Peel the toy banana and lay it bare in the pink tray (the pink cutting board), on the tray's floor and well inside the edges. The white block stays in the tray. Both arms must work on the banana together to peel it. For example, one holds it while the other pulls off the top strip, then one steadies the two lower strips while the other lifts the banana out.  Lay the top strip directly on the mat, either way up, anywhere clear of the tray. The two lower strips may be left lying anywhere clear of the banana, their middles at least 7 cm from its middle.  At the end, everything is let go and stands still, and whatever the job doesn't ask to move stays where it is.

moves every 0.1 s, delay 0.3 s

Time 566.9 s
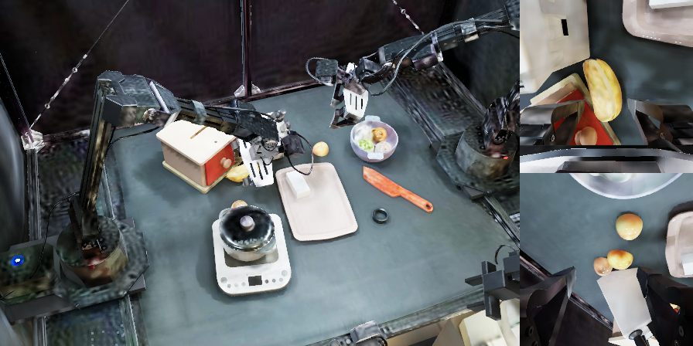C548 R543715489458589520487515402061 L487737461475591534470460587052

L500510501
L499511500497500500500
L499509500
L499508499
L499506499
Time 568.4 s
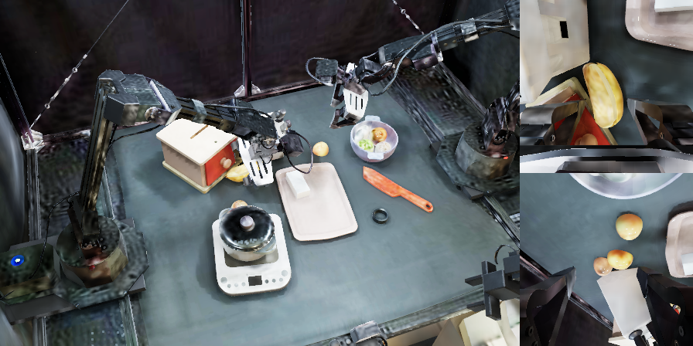C548 R543715489458589520487515402061 L487738462477592531469463587051

L499505499
L499507499
L499509498
L499509498
L499509498
L499509498500499501495
L499509498500499501495
L499509498499499501495
L498509499499499501495
L498508500499499501495
L498508500499499501495
L497507500500499501495
L497507500500499501495
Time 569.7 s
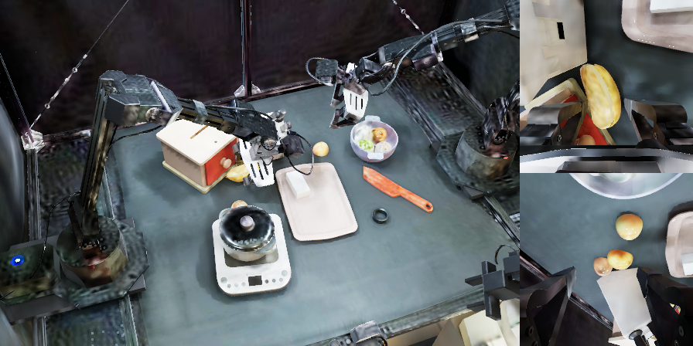C548 R543715489458589520487515402061 L487739462477592531469463588043

L497507500500499501495
L497507500499499501495
L497507500499499501495
L497506500499499501495
L497506500499499501508
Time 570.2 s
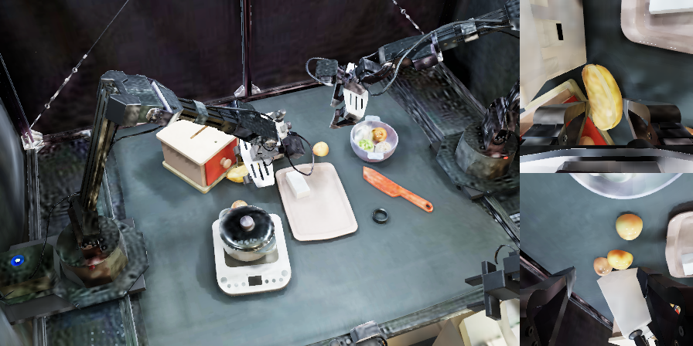C548 R543715489458589520487515402061 L487739462477592532470462588036

L497506500
L497506500
L497506500
L497506500
L497506500
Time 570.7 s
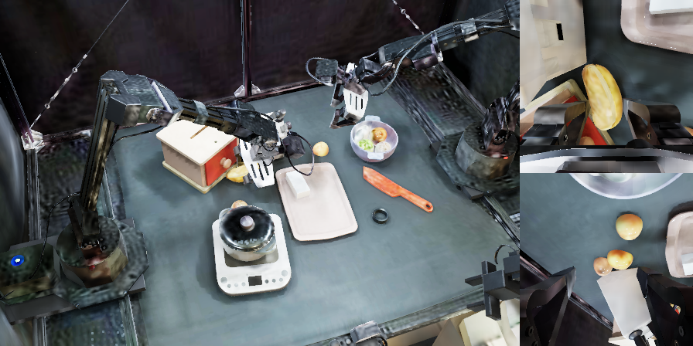C548 R543715489458589520487515402061 L487739462477592532470462588035

L497506500
L497506500
L497506500
L497506500
L497506500
L497506500
L497506500
L497501498
L498496496
L500491491
L502485487
L506479485
L510474484
L513473484
L512473486
L510479491502500497500
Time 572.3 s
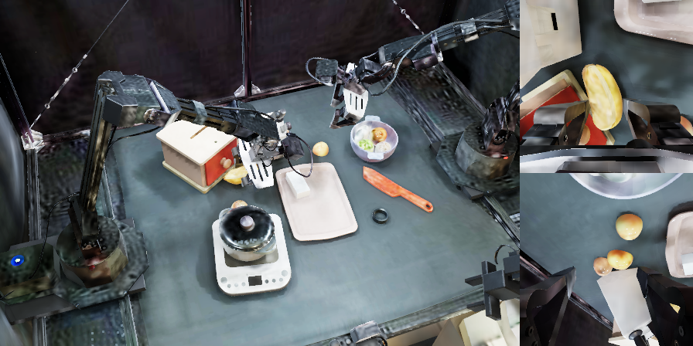C548 R543715489458589520487515402061 L486737458474592529469463588035

L507486495502500497500
L506490498
L505492499
L505492499
L505492499
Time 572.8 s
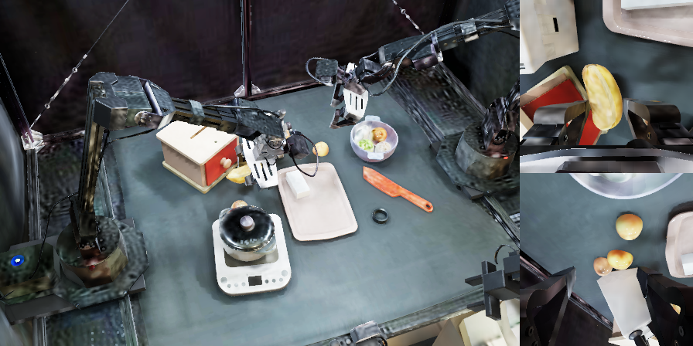C548 R543715489458589520487515402061 L488731454474592530470463588035

L505492499
L505492499
L505492499
L504494500
L503496500
L502498500
L501498500
hold
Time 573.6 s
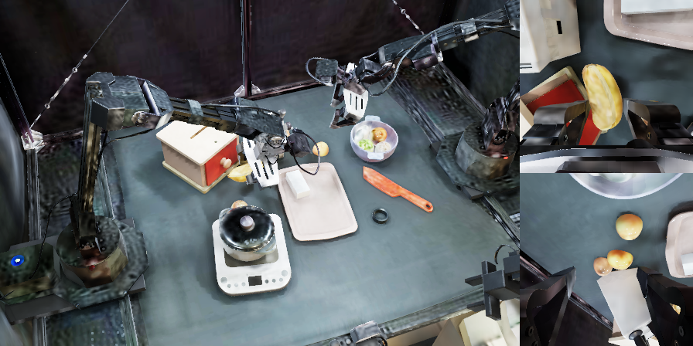C548 R543715489458589520487515402061 L489729454476592531469463588035

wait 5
R500500492500503499500 L508492490500499500500
R500500483500507498500 L515486480499497500500
R499499477499509497500 L523486470499497500500
R497497477500509497500 L526489467499496500500
R496495479500510498500 L526495466499496501500
R496495486500507499500 L518500477499497501500
R495495486500507499500 L518502476499496501500
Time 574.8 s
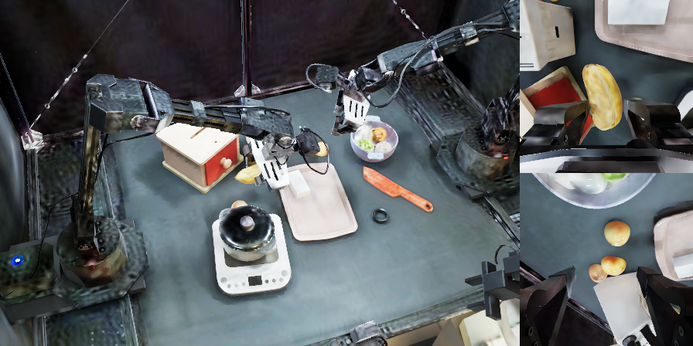C548 R544716483463590522479515403061 L495724447476592530465463586035

R495495485499509499500 L521504474499495501500
R495495481499510498500 L525504468499495501500
R496495486499507499500 L519504475499497502500
R496495487499507499500 L518505475498496502500
R495495486499509499500 L520506473498494501500
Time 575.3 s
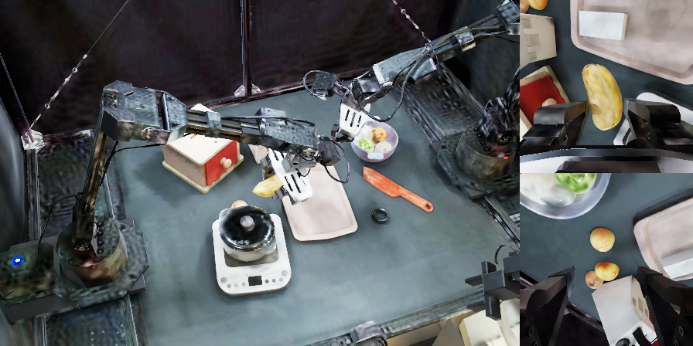C548 R544716475470592526466516407061 L505722435475593528459463584035

R495495482499510498500 L523506469499494501500
R496496486499508499500 L518506474499497501500
R496495487499508499500 L517507473499497501500
R495495487498510499500 L519508472499494501500
R495495483498511499500 L523508468499494501500
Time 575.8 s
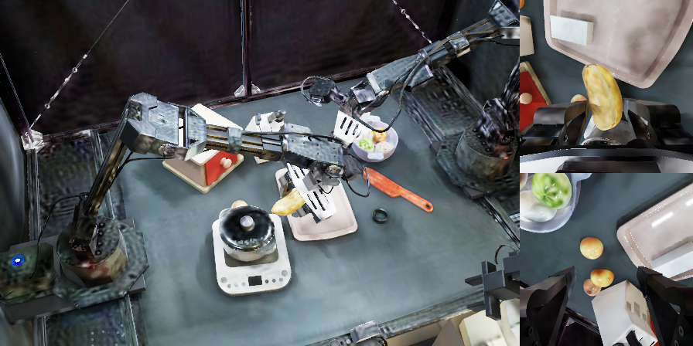C548 R545716469478593528456516412061 L514722423473593525453464581035

R496495487499508499500 L517507474499496501500
R496495487498507499500 L516508474499496501500
R496495486498509499500 L518510473499495501500
R496495484497511499500 L522511468499494501500
R496496487498508500500 L516509473499497501500
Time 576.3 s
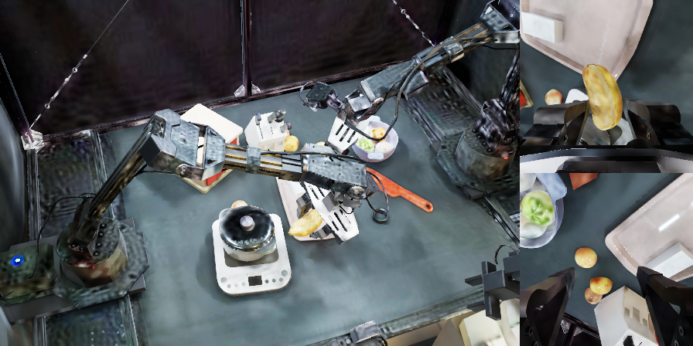C548 R545716463485594529446517418061 L523724411471593523447465577035

R496496487498508500500 L515511474499497501500
R496495486498510499500 L517513473499496501500
R496495484497511499500 L519516468499495501500
R496495488498508499500 L513512475499497501500
R496495487498509500500 L511514478499498501500
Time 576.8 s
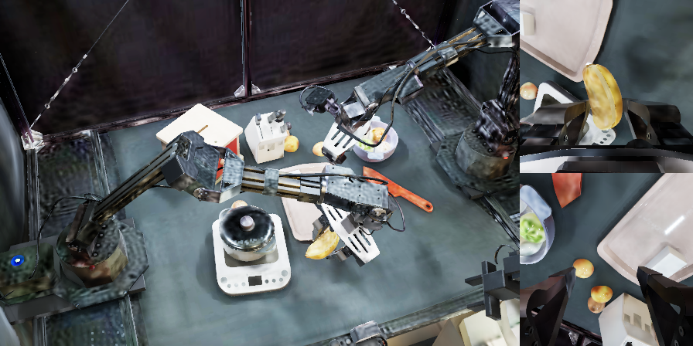C548 R545716457492596528436517425061 L531727399470593520442465574035

R496496486497510499500 L509515483500497500500
R496496485497510499500 L508516485500497500500
R496496489498507500500 L506512488
R496495489498507500500 L503511492
R496495488497508500500 L502510496
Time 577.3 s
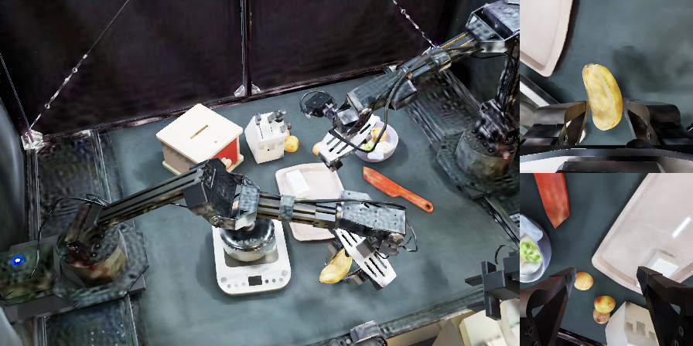C548 R545716452499597526426517435061 L536733389469593518438466570035

R497495488497509500500 L501509497500499501500
R497495489498508500500 L501508497
R497495492499505501500 L500506498
R496495492498505501500 L500506498
R496495492498505501500 L500507499
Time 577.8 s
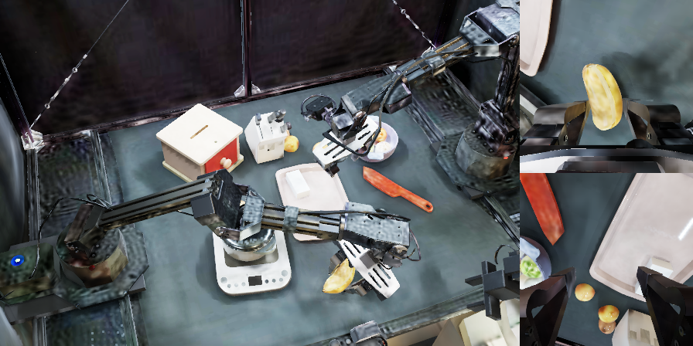C548 R544716447504597523420517443061 L538737386469593518437466570035

R496495491498506500500 L500508499499499500500
R496495493498505500500 L500506499
R497495496499503501500 L499504500
R497495498 L497503501
R497495499 L497503501
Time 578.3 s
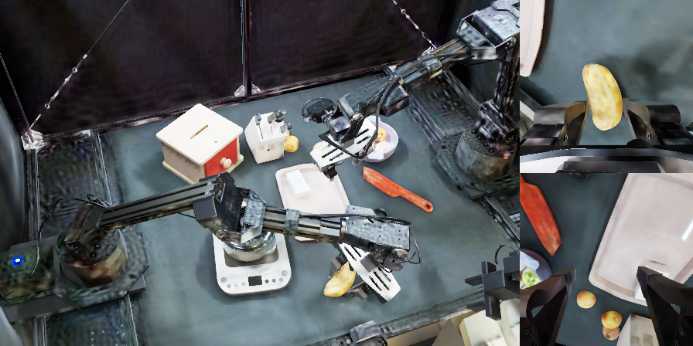C548 R544716444507598520416517449061 L539739386469594517436466569035

R497495499 L497503501
R497495499 L497502501
R497495499 L498502501
R497495499 L498502501
R497495499 L497502501
R497495499 L498502501
R497495499 L497502501
R498497499 L498502501
R499498500 L498502501
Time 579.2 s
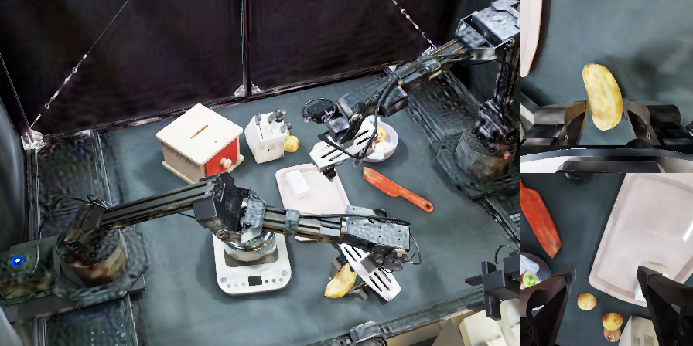C548 R544716443508598520415517450061 L539739385470594517436467569035

R499498500 L498502501
R499498500 L498502501
R499498500 L498502501
L498502501
R499498501 L498503501
L498502502
R499499492499504500500 L499502502500500501514
R499499483498508499500 L499501501500500501514
R499501471496513498494 L499501500501501497513
R500503465495516497494 L500500499502502491506
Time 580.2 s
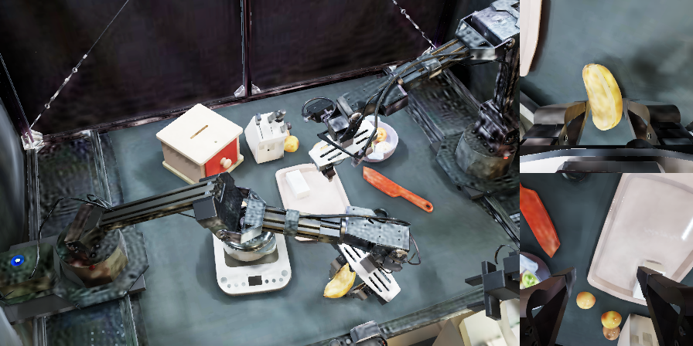C548 R543715443507598520414516451061 L538739385469594517436466569037

R501504465493518497488 L500499498503503485508
R501504466493519497488 L499499496504504482506
R501504469493520497488 L499497497504504480500
R502504470493520498488 L498496496504505479500
R502505471493520498488 L498495496504504478500
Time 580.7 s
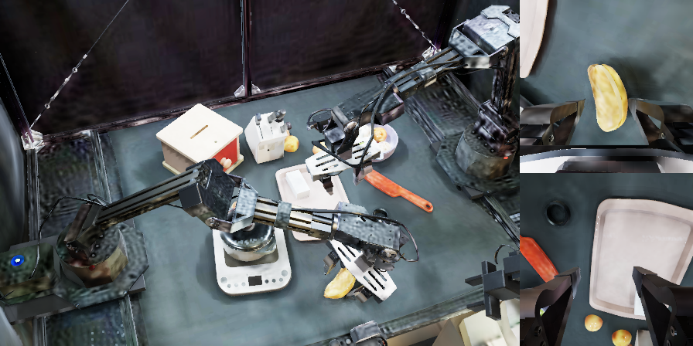C548 R543716430513599511405515471049 L538739386479596520434471569055

R501506470492520499491 L499495497505504478500
R501506471492520499500 L499495496505503478500
R501505471492519500500 L498497497505503479500
R502507471492519500500 L498497497505503479500
R502508472492520500500 L499498497505502479500
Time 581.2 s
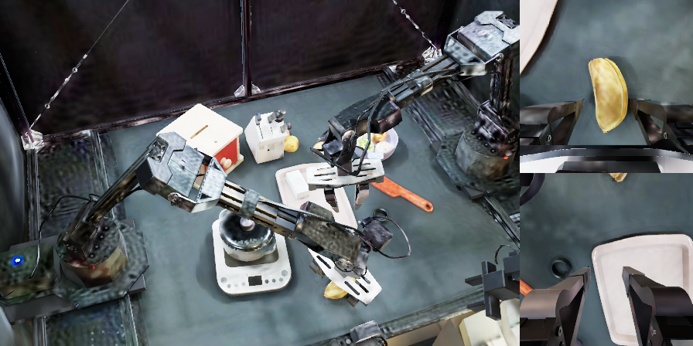C548 R544718418516599496401516501031 L537739385510596527429488570057

R504511473493520499500 L499498498506502479500
R503511473493520500500 L498500497507502480500
R503513471493520500500 L497501497507502481500
R502513470493520501500 L497502497507502482500
R501514474494517501500 L497501498506502487500
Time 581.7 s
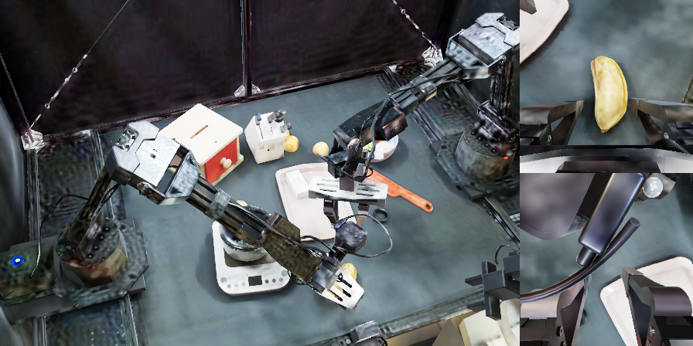C548 R543719405510598480406516530030 L538739384539585535427506568057

R501514478496514501500 L497500499505502491500
R501513484497512500500 L497502500504502495500
R501512488497509500500 L496503500503502497500
R502512492498506500500 L496503500
R502512494499505499500 L496503501
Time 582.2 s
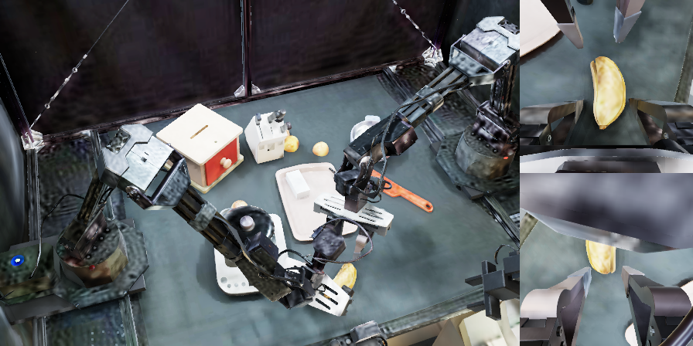C548 R542723393499595470417516553030 L538739383557571541428519567057

R503512496499505499500 L496503501
R503511496499504499500 L496504501
R503509497499503499500 L496504501
R504511498500503499500 L496504501
R504511499500503499500 L496504501
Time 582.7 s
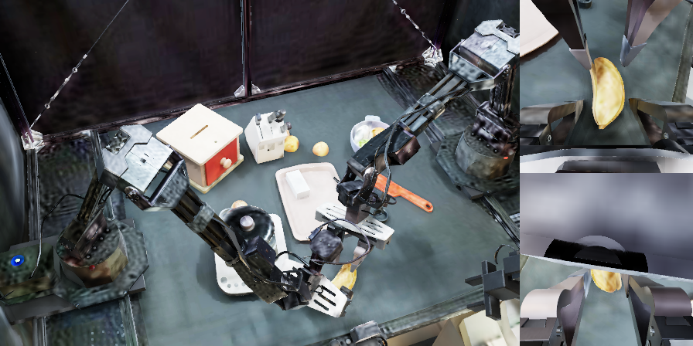C548 R541726389495594467422516560030 L538739383560569541429521568057

R505509500 L496504501
R504508502 L496504500
R504506503 L497503501
R504505503 L497503501
R504505502 L497503500
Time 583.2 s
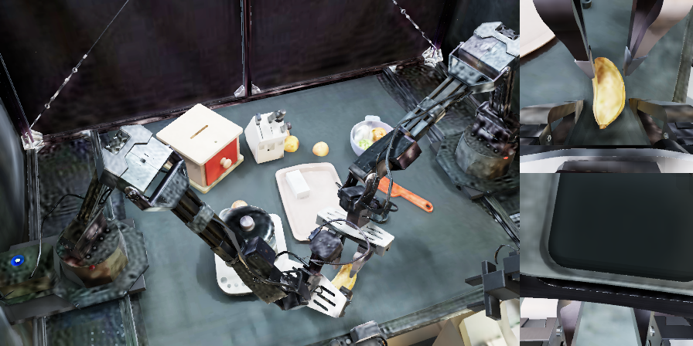C548 R541728387493594467424516563030 L538739383560569541430520568057

R504505503 L497503500
R504505502 L497503500
R504505503 L498503500
R504505503 L498502500
R504505502 L497503500
R504505503 L497503500
R504505502 L498503501
R504505503 L498502500
R504505503 L497503500
R504505503 L500503500499501502500
R504505503 L502503501497502502500
R504505502 L503503501497502502500
R503504502 L504503501497502502500
R501502501 L503503502498501502494
R501502501 L503503501498500501494
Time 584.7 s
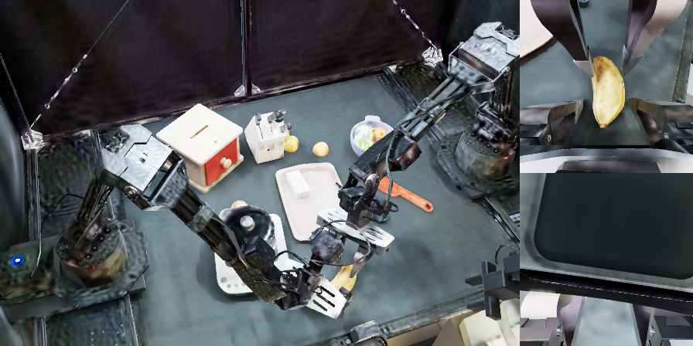C548 R541729388493594467424517563030 L538739383560570540431519570057

R501502500 L503502502498499500488
R501502500 L503502501498499500488
R501502501 L503502500499500500488
L503502500499500500488
L503502500499500500488
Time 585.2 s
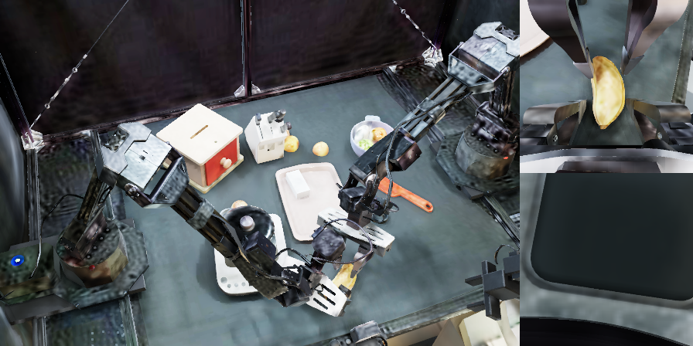C548 R541729388494594467424517563030 L538739383559571538432519571046

L502502501499500500488
L502501501500499500494
L503501501500499500494
L502501501500500500494
L503502501499500500504
